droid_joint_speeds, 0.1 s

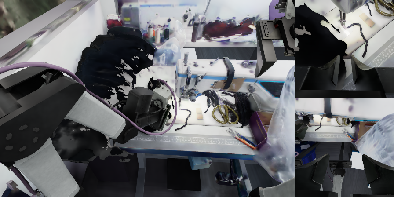R joints -11 86 110 -88 -6 -10, 273 -273 304, 44 1 -90, 1 -100 -1, 87. L joints -34 95 30 38 5 3, 327 -6 43, 68 -57 -46, -64 -77 0, 30. Camera -80 6 550, 70 8 -71, 8 -100 -4

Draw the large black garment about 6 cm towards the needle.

[0.00, 0.00, 0.00, 0.00, 0.00, 0.00, 0.00, 0.02, -0.72, 0.18, -0.85, -0.24, -0.11, 0.42]
